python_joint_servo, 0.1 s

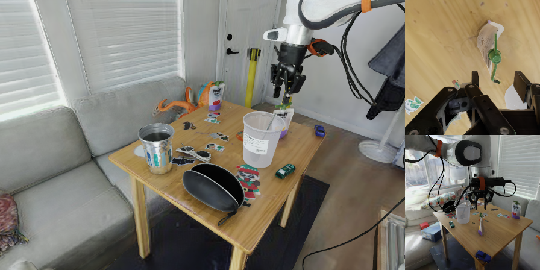R joints 10 -7 -24 -112 -2 107 -67, 514 -138 154, 3 2 -100, -81 59 -1, 48. Camera 338 592 441, 47 -71 -53, -83 -56 1
arm.servo_j([0.169, -0.122, -0.418, -1.955, -0.027, 1.867, -1.161])
arm.gripper.move(0.048)

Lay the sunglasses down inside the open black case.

arm.servo_j([0.191, 0.002, -0.379, -1.775, 0.020, 1.751, -0.950])
arm.gripper.move(0.060)
